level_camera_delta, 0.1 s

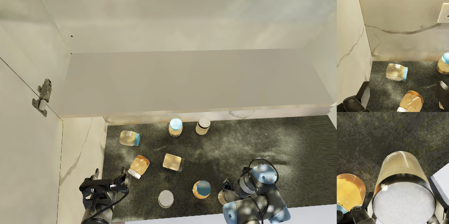R 348 995 107, -13 98 -15, 75 0 -66, 75. L -188 690 164, -7 55 83, 100 0 8, 87. Camera 1109, 3 86 51, 100 -3 0

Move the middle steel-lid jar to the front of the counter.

R503514494500500500481
